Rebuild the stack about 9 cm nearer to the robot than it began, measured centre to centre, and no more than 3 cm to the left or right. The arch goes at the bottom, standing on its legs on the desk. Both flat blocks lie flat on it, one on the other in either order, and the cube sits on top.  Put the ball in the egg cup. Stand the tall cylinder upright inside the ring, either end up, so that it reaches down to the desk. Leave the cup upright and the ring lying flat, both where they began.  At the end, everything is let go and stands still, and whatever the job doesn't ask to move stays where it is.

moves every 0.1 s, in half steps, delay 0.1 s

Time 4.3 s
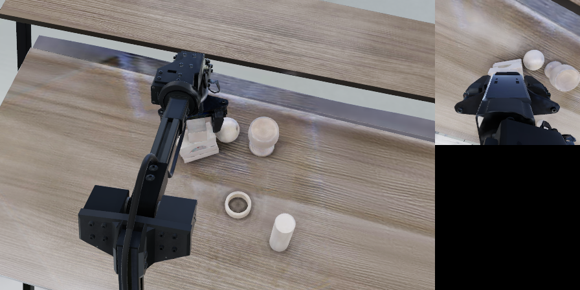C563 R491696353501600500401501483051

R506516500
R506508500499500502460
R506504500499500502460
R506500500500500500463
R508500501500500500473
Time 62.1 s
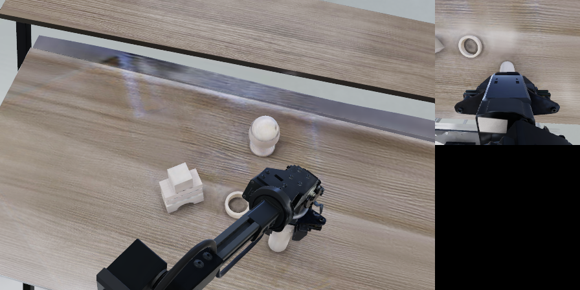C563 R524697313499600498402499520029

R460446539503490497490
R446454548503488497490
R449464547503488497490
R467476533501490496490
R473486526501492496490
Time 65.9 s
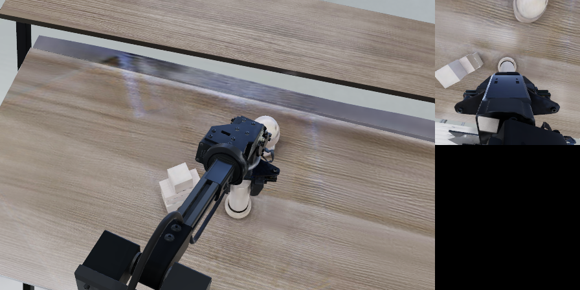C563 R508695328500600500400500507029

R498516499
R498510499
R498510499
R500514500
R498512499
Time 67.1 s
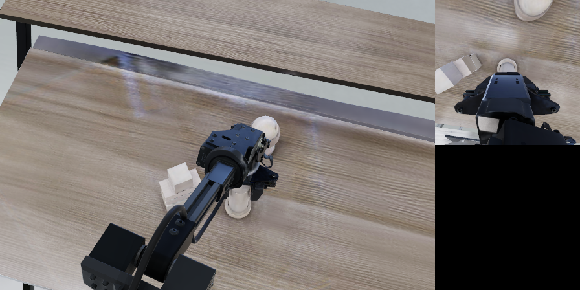C563 R508698327500600499400500507048

hold
hold
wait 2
R502480505
R505460510
R504456508
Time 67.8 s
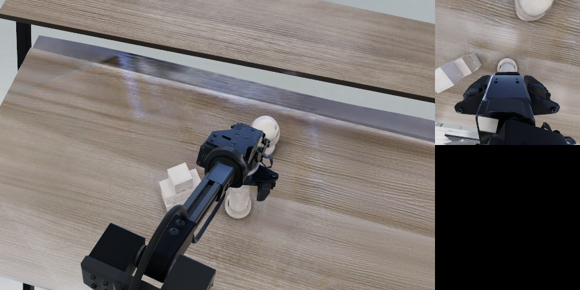C563 R508697328499600498400500506050

R504456506
R502458501
R502454501
R500458500503502499500
R501464498
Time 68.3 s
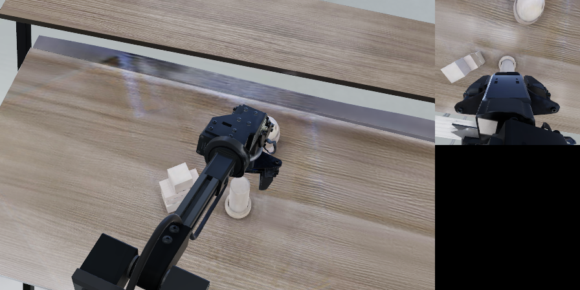C563 R509688328500600499400500506050

R501474498
R501478498500504500500
R501486498
R502490501
R502492501
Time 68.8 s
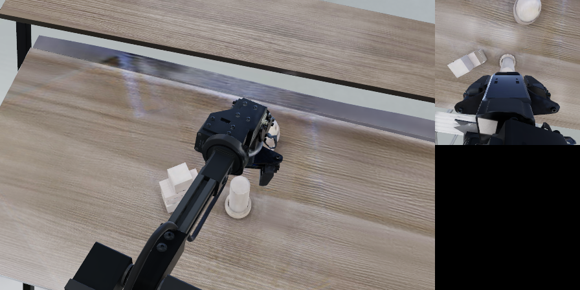C563 R508684328500600499400500506050

R503492499
R501494498
R501494498
R502494501
hold
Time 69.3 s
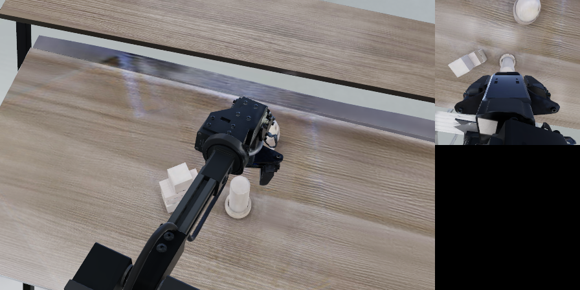C563 R509684328500600499400500506050

hold
hold
hold
hold
hold
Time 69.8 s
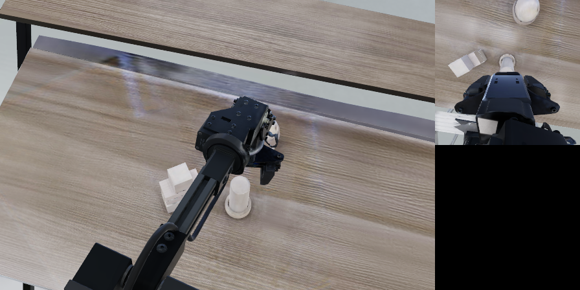C563 R509684328500600499400500506050

hold
hold
hold
hold
hold
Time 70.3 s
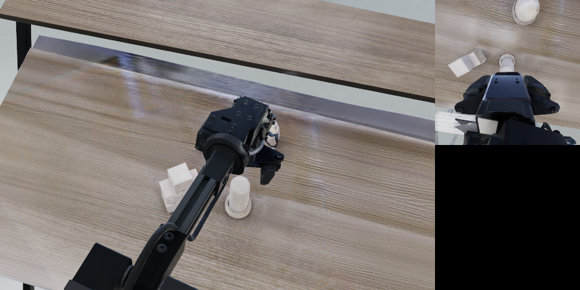C563 R509684328500600499400500506051

hold
hold
hold
hold
hold
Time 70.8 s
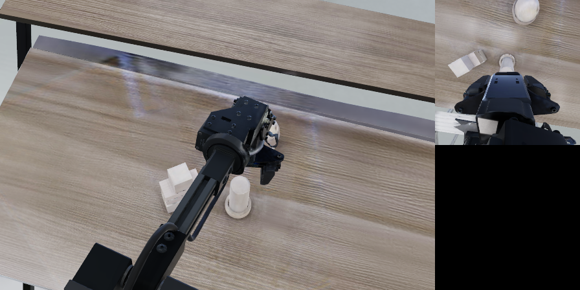C563 R509684328500600499400500506051

done
